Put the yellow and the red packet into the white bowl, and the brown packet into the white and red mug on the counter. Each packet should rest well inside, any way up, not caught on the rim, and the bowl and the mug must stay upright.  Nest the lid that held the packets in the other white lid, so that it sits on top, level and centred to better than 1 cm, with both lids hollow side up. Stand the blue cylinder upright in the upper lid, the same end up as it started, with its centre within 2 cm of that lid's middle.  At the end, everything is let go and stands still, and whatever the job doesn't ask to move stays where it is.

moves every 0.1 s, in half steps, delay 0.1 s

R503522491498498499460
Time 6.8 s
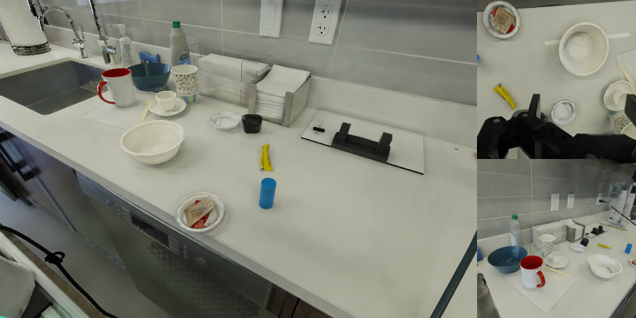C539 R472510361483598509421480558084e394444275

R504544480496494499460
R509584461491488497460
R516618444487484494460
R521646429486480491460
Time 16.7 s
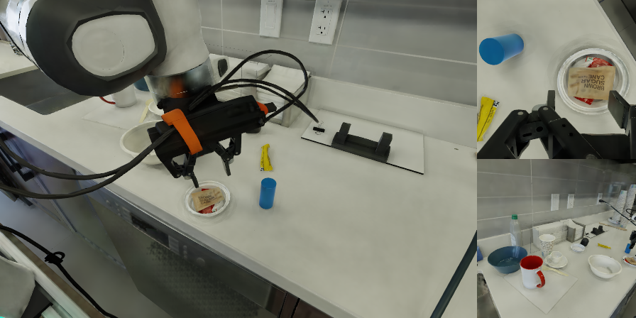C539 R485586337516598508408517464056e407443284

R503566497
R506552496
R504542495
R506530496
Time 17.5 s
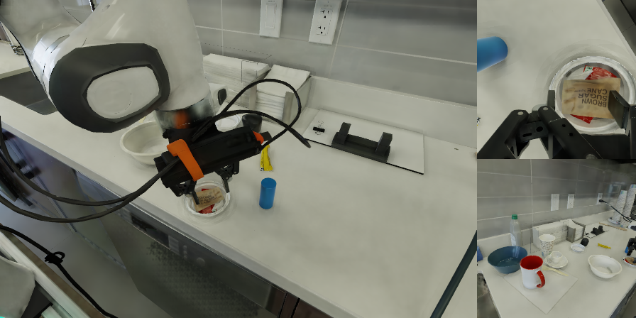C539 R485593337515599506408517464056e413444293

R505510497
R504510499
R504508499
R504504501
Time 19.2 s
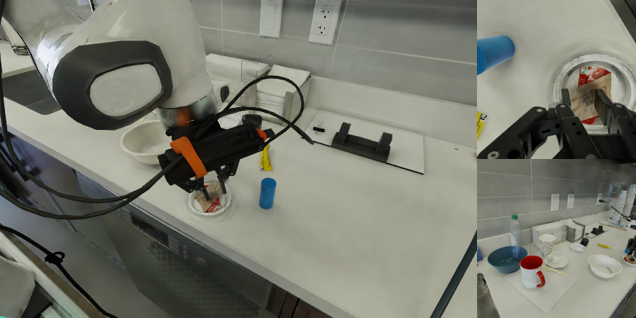C539 R486591338516598507409518464024e412444292

R469462479497502503477
R471452480497502503481
R473438480499504502485
R478424484499504502489
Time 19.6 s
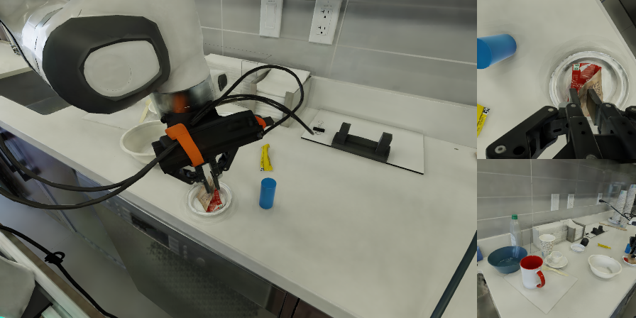C539 R485586337515599506408516463007e407443285

R480438485500504500493
R485456487
R490474486
R488488485
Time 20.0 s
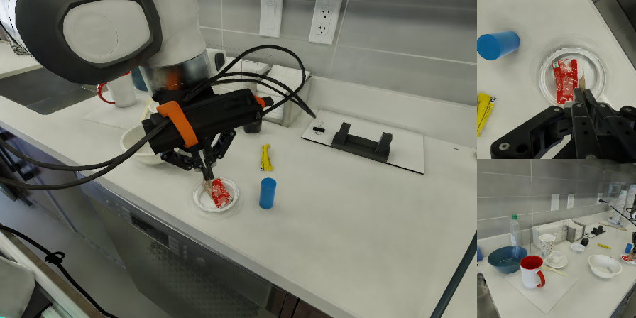C539 R484579337514599507408516464002e402444278

R488494485
R488496485
R489494488
R492494491
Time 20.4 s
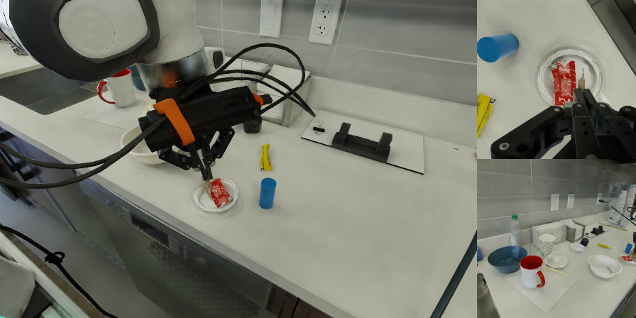C539 R483579336515599505408516465002e400444276

R495496496
R498498499
hold
hold
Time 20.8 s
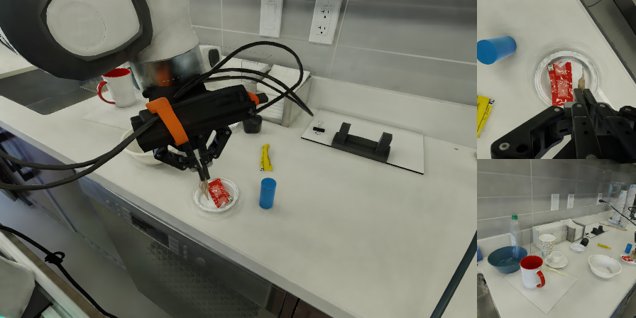C539 R482578335515599506408516465002e399444275

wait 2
R491486514
R482472528
R465442556499498502499
R452418577499498504499
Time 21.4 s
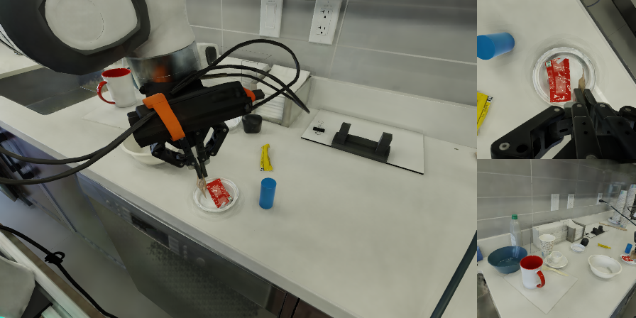C539 R480576338515599504408515464002e397445273

R438398600
R426388615502498507499
R416396626504498508499
R411408631503498509499
